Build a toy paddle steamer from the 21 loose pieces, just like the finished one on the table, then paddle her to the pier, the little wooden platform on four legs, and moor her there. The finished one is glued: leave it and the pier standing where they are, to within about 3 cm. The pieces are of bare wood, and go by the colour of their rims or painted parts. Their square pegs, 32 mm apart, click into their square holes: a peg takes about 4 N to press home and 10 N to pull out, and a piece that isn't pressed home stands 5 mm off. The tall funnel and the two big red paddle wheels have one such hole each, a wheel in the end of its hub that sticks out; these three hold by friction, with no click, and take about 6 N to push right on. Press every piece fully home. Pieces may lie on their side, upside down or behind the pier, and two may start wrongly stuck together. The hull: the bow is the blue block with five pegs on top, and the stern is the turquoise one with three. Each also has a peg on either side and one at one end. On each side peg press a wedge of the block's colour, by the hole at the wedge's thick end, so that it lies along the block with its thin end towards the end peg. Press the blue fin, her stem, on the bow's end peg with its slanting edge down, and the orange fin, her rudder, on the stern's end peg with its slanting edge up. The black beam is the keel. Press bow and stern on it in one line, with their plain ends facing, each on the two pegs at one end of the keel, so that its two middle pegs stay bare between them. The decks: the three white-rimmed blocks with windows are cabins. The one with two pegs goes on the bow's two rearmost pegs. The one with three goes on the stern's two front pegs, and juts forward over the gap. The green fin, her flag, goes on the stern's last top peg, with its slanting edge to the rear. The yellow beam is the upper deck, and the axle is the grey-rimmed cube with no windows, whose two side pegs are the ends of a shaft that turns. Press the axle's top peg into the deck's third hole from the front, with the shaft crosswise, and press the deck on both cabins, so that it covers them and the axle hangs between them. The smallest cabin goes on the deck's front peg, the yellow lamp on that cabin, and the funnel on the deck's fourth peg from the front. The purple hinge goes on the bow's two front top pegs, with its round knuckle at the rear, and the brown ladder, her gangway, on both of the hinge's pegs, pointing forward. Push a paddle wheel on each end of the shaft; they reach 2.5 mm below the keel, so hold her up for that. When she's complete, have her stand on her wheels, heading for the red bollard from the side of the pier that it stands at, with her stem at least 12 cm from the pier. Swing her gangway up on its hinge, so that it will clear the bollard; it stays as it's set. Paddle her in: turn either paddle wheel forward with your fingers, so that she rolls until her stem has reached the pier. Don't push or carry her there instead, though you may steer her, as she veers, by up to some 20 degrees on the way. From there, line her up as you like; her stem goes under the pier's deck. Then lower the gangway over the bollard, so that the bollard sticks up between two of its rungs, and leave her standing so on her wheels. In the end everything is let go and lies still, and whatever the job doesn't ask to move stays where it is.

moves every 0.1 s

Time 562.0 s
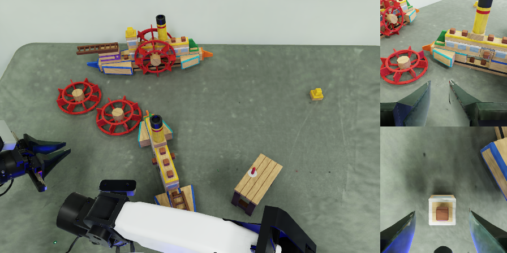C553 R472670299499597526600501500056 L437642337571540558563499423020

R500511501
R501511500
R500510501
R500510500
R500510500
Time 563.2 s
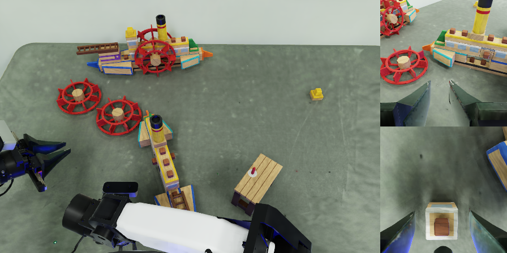C553 R472675300500597526600500500056 L437642337571540558563499423020

R500503498
R500502499
hold
hold
hold
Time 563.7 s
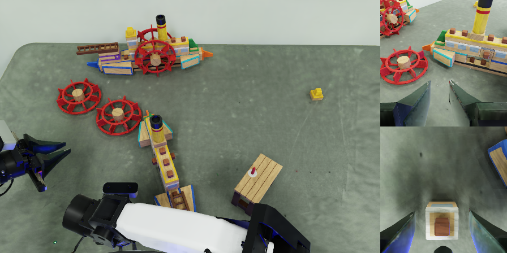C553 R472676300500597525600500500056 L437642337571540558563499423020

R500501500500501500460
R500500500500501500460
R500500500500500500460
R500499500500500500470
R500499500500500500469
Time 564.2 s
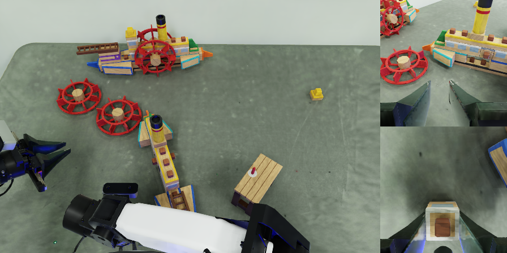C553 R472676300500597525600500500031 L437642337571540558563499423020

R500500500500500500469
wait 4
R499487500
R499475500
R503462506500499500490
R508455511500497499490
R513458519499494499490
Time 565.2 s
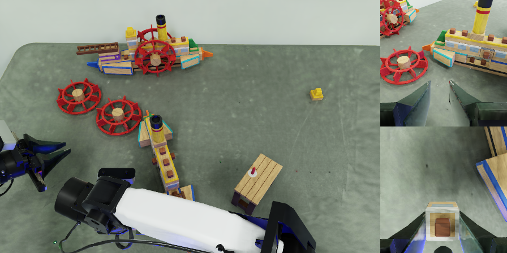C553 R473662303499597525600501501031 L437642337571540558563499423020

R517466522499492499490
R519473522499491499490
R517474521499490500490
R517475521500490500490
R518477521500490500490
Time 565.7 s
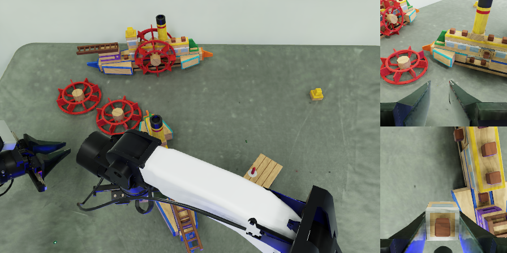C553 R480651313497597523599500512031 L437642337571540558563499423020

R518479519500490500490
R517480518500490500490
R515482516501491501490
R514485514501492501490
R512488512501492501490
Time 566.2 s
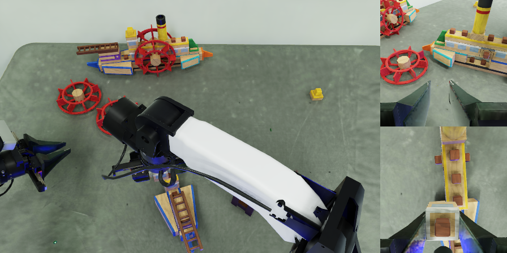C553 R489643323494597523597500525031 L437642337571540558563499423020

R512491511501493500490
R510496509501494500490
R508501507501495501490
R503506504501496501490
R499506502
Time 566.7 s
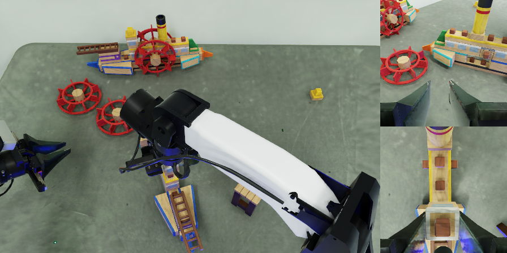C553 R494644326493597523595499531031 L437642337571540558563499423020

R497503500
R498502500
R498503500
R497502500
R497502501
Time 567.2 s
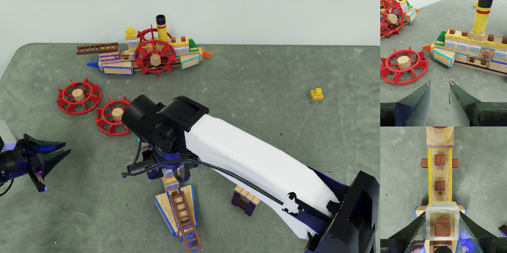C553 R494647326493597523595499532031 L437642337571540558563499423020

R498503500
R498502500
R498498501
R497496501
R498497500
R498497500
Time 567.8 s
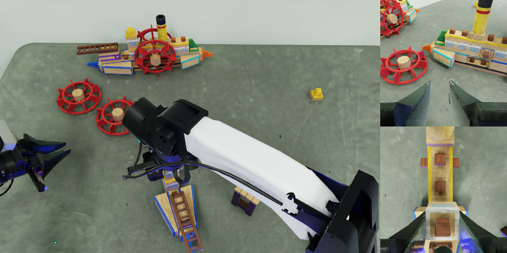C553 R494648326493597523595499532031 L437642337571540558563499423020

R498496500
R498497500
hold
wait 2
R499501500
R500503500
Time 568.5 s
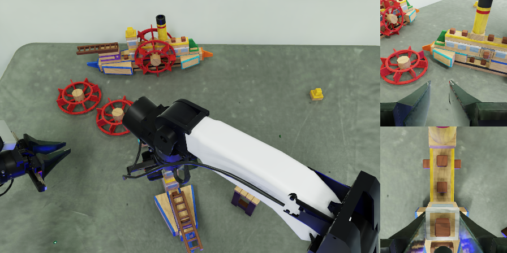C553 R494648326492597524595500532031 L437642337571540558563499423020

R500506500
R500507499
R500507500
R500506500
R500504500
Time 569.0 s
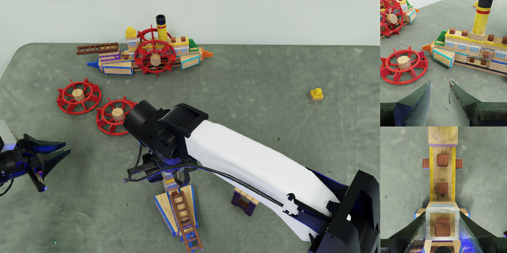C553 R493650326492597524595500532031 L437642337571540558563499423020

R500503500
hold
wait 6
R501506498498501499490
R502512497497501498490
R503513496497500498490
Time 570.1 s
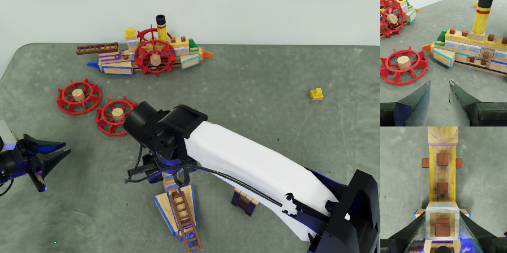C553 R493651326492597524595500532031 L437642337571540558563499423020

R504514495496500497490
R504511495496500497490
R504509495496500497490
R504509496496500498490
R504509496497500498490
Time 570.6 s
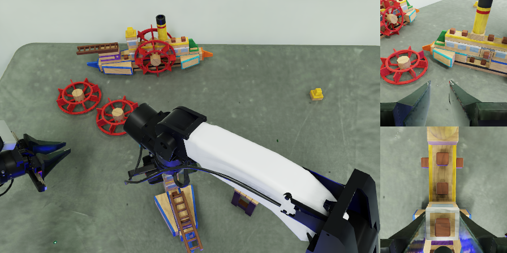C553 R493652326492597524595500532031 L437642337571540558563499423020

R504509496497500498490
R504509496496500497490
R501501499499501500490
R498493502501501502490
R499496501
R500499500500500500490
hold
hold
hold
R500498500
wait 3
R500499500500500500515
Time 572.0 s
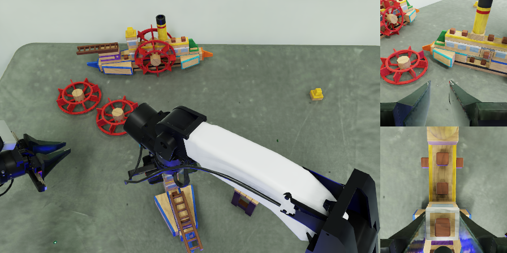C553 R493652326492597523595500532032 L437642337571540558563499423020

R500499500500500500515
R500499501500500501513
R500499502
R500499502
hold
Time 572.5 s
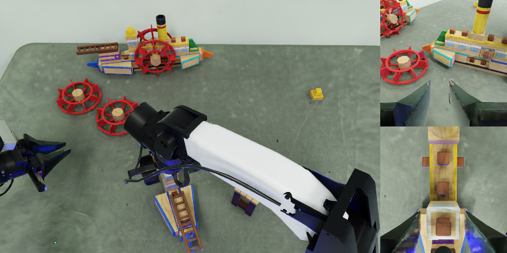C553 R493652325491597523595501532045 L437642337571540558563499423020

hold
R501486498
R502474495
R510467500500502499500
R520469504500504499500
R529482513500506498512
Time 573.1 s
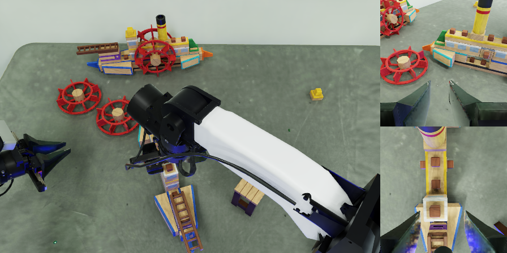C553 R497640327491597524596502529048 L437642337571540558563499423020

R532492519500507499512
R532499522500507499506
R532501521499506500500
R530503520500505500500
R530504520500505500500
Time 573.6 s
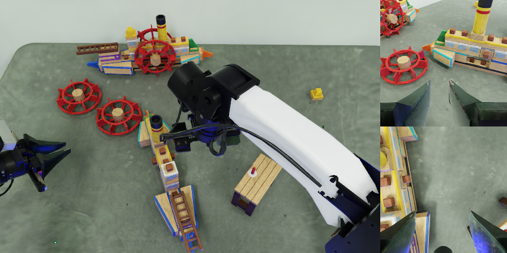C553 R513640337495597524599501517056 L437642337571540558563499423020

R529504520500505501500
R529505520500505501500
R529504520501504502500
R528504521501503502500
R528504522502503502500
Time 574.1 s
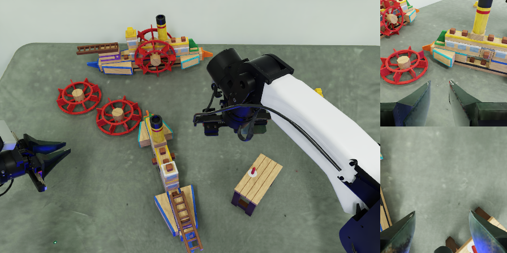C553 R528642347496597526600502508056 L437642337571540558563499423020

R527504522502502502500
R527504522502501502500
R527504523502501502500
R528505523502500502500
R527506523502500502500
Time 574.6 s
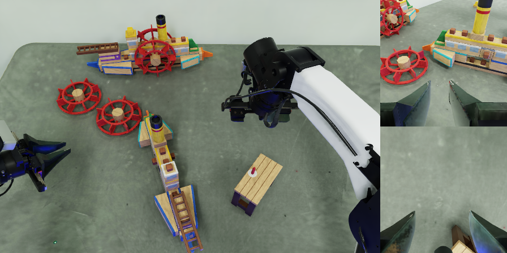C553 R542643356495596529600505503056 L437642337571540558563499423020

R527504523503500502500
R527504523504499502500
R528503523505498501500
R528502524505498501500
R528503523504498501500
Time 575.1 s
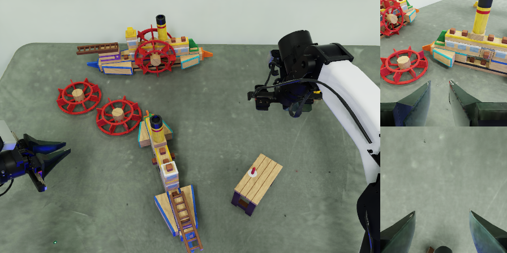C553 R557645366494594534600506502056 L437642337571540558563499423020

R528503522504498501500
R529502521505498501500
R529501521506498501500
R530501521506497500500
R530501521506497500500
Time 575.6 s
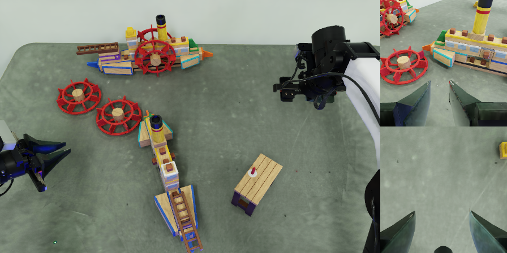C553 R572646375493591541600506503056 L437642337571540558563499423019

R531502519506497500500
R532502518506498499500
R532501517506498499500
R532502517506497499500
R531503515505497499500
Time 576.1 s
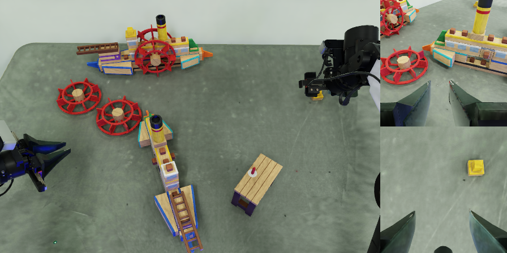C553 R591647383495587549600504504057 L437642337571540558563499423019

R530503514505497499500
R526503513505497499500
R524504512505498498500
R520505512504498498500
R517506511504498499500
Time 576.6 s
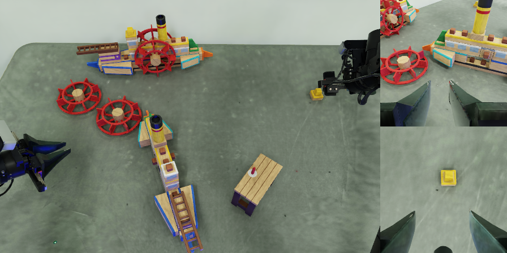C553 R603649387497585553600500505057 L437642337571540558563499423019

R511508511503498500500
R507510511502498500500
R501508508
R499507508
R498507508
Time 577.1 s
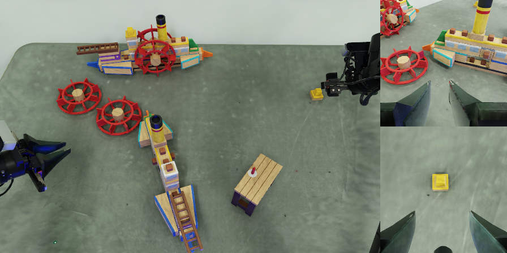C553 R607652390498584555600499506057 L437642337571540558563499423019

R498507507
R497507506
R496507507
R496506507
R496506507
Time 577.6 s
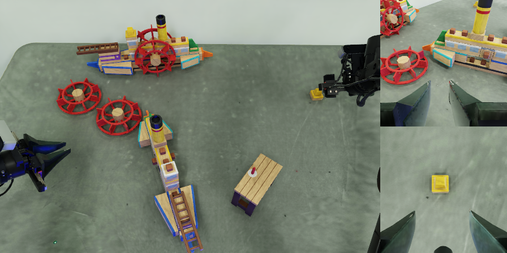C553 R607655391497584555600499506057 L437642337571540558563499423019

R497506507
R497505506
R497503504
R497501503
R497501503
R497501503
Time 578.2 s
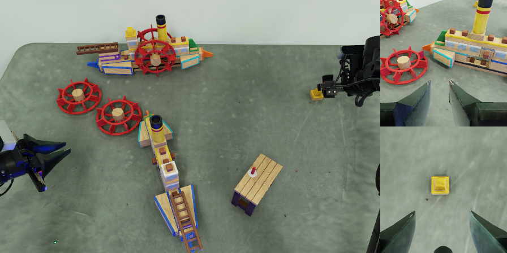C553 R607656392497584555600499506057 L437642337571540558563499423019

R497501503
R497501502
R498501501
hold
hold
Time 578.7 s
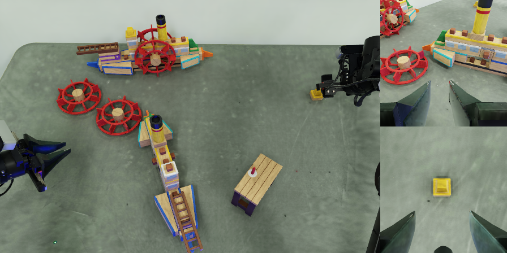C553 R606657393496583555600500507057 L437642337571540558563499423019

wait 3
R500509506
R499518512
R498524514
R498523514
R500518514
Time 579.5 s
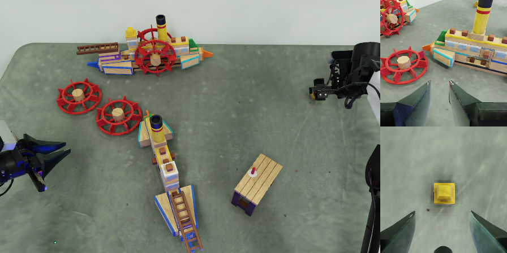C553 R605666398495584555600500508057 L437642337571540558563499423019

R501516513
R502514511
R501513510
R501508506
R501507505
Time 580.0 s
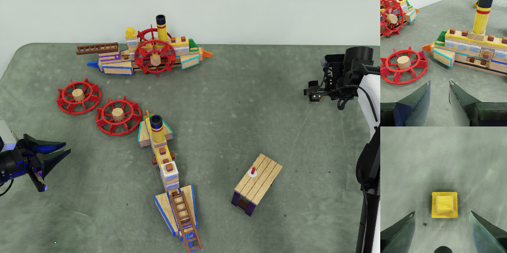C553 R605672403495583555600500508057 L437642337571540558563499423019

R502506505
R502506504
R501506503
R501506504
R501506503
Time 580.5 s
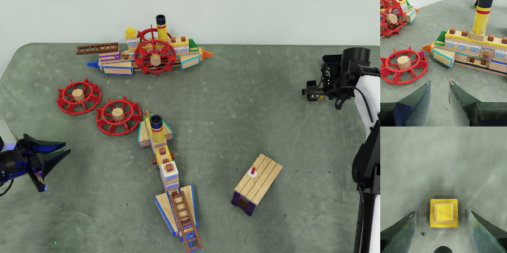C553 R605675405495583556600500508057 L437642337571540558563499423019

R501507502
R501507503
R501504502
R501502500
R502501499
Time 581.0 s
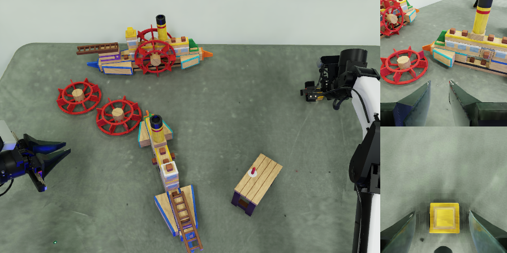C553 R605676407496583556600500508057 L437642337571540558563499423019

R502501498
R502502498
R502502498
R501502498
R501501499
hold
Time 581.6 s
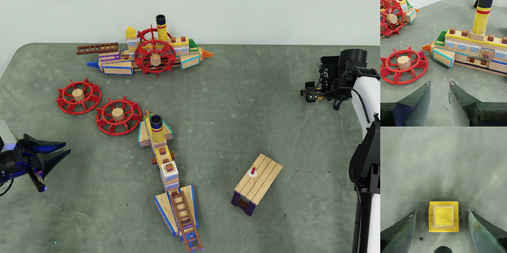C553 R605677406496583555600500507057 L437642337571540558563499423019

hold
hold
hold
R500500500501500500460
R501500500501500500460
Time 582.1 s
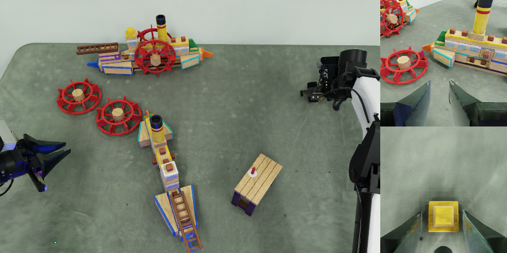C553 R605677406496583555600500507037 L437642337571540558563499423019

R500499500501500500460
R499497500500500500469
R499497500500500500470
R499498500501500500470
hold
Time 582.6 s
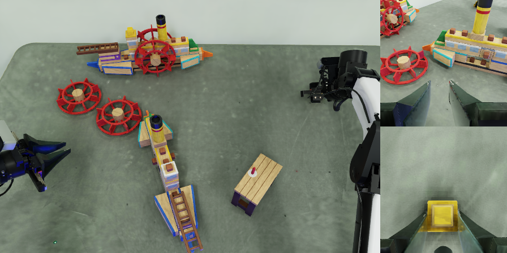C553 R606677406497584555600500507031 L437642337571540558563499423019

R499499501
R499498501
hold
hold
hold
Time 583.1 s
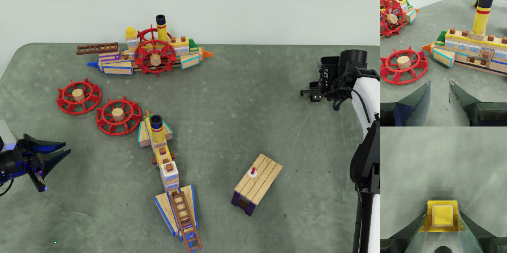C553 R605677406497583556600499507031 L437642337571540558563499423019

hold
hold
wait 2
R501487502
R501474503
R492466499499499501490
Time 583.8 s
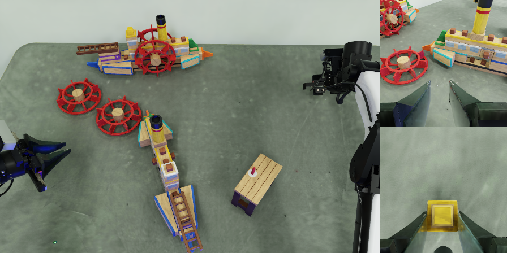C553 R605668408497582558600499507031 L437642337571540558563499423019

R483471491496499501490
R471482486494498501490
R466484487495498501490
R466489486496498500490
R468496483495498500490
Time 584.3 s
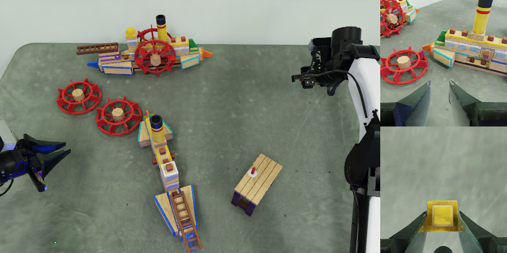C553 R591660402493585552599501511031 L437642337571540558563499423019

R469497484496498500490
R469496485497499500490
R468495486498499499490
R468494487498499499490
R468494487498499499490
